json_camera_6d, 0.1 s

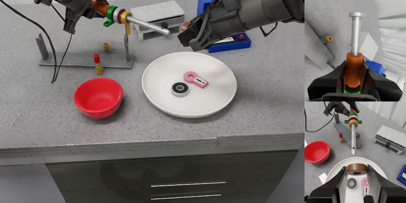R 74 -139 566, -62 6 78, 58 -63 51, 36. L -122 -221 677, 43 6 90, 39 -91 -12, 24. Camera 480, -2 -69 -72
{"right": {"position": [0.074, -0.139, 0.566], "rotation": [-0.521, -0.773, -0.361, 0.583, -0.631, 0.512], "gripper": 0.036}, "left": {"position": [-0.122, -0.221, 0.677], "rotation": [-0.816, -0.404, 0.413, 0.391, -0.912, -0.122], "gripper": 0.024}}

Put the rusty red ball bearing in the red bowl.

{"right": {"position": [0.064, -0.124, 0.568], "rotation": [-0.532, -0.789, -0.308, 0.578, -0.604, 0.549], "gripper": 0.000}, "left": {"position": [-0.123, -0.218, 0.680], "rotation": [-0.818, -0.399, 0.414, 0.388, -0.915, -0.113], "gripper": 0.000}}
